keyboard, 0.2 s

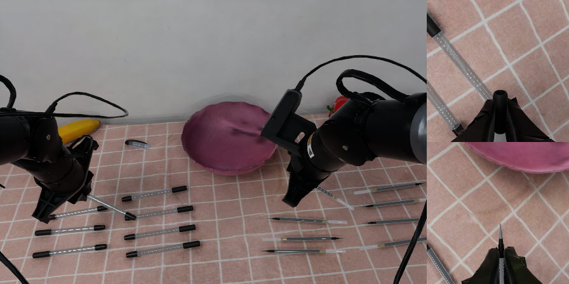R 109 471 384, -12 89 45, 56 -31 77, 4. L -265 491 378, -7 94 32, 44 -26 86, 8. Camera 557, -5 71 70, 100 7 0

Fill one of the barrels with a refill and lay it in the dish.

R> r18 w3 i4 e4 j6 x4 L> d20 r9 s2 i4 e7 j2 x8
